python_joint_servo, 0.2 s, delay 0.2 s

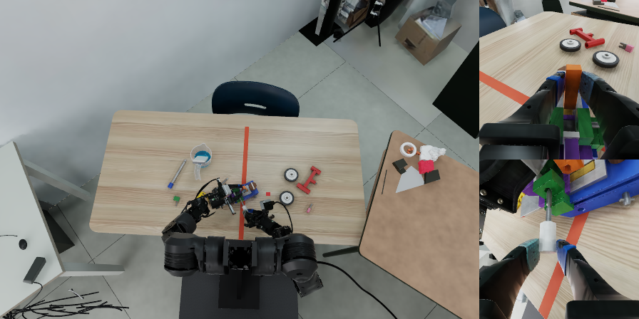R joints -19 17 -20 79 40 25 -12, 193 -22 59, 54 69 -49, 33 -70 -63, 15. L joints -20 -18 55 39 -6 -27 -49, 283 -5 95, 44 -89 -12, -90 -44 0, 13. Camera -41 -6 1324, 35 1 -94, 2 -100 -1
right.servo_j([-0.335, 0.299, -0.357, 1.385, 0.703, 0.431, -0.204])
right.gripper.move(0.015)
left.servo_j([-0.344, -0.314, 0.957, 0.679, -0.101, -0.468, -0.860])
left.gripper.move(0.013)

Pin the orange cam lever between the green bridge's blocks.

right.servo_j([-0.306, 0.282, -0.362, 1.365, 0.709, 0.431, -0.216])
right.gripper.move(0.000)
left.gripper.move(0.000)
